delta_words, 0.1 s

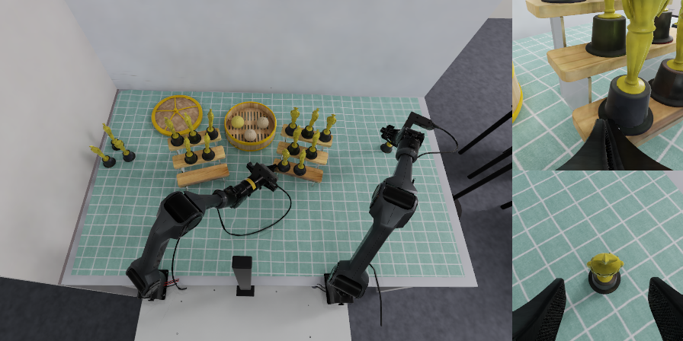R 565 890 607, 35 75 56, 85 0 -53, 64. L 89 953 501, 69 26 68, 70 0 -71, 0. Camera 1022, 2 89 46, 100 -2 0

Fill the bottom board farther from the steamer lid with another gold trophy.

R right 13 down 24 away 22 tipaway 1 tipright 1 close 6 L left 7 down 28 near 6 tipnear 3 tipleft 3
